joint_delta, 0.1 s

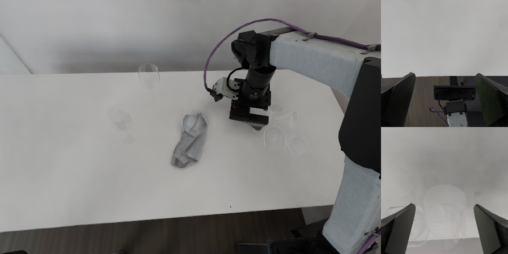R joints 16 122 94 -64 2 -59, 373 -243 34, -2 -5 -100, 97 -26 -1, 87. L joints 12 86 110 -88 5 10, 273 357 299, 45 0 -89, 0 -100 0, 87. Camera 51 0 563, 48 -7 -88, -7 -100 4

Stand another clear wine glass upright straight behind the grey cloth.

R507503475531518497501
